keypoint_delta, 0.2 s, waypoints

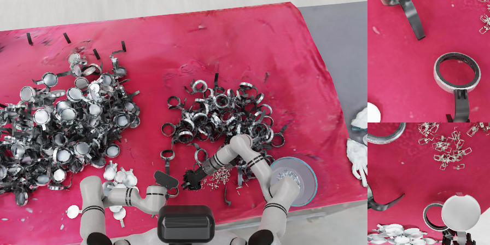R 19 1206 263, -63 70 -34, 48 1 -88, 11. L -76 1291 195, 2 100 6, 89 1 -45, 17. Camera 1340, 1 91 42, 100 -1 0

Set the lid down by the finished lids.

R476514496504500489494499509 L493501519483500505516500494
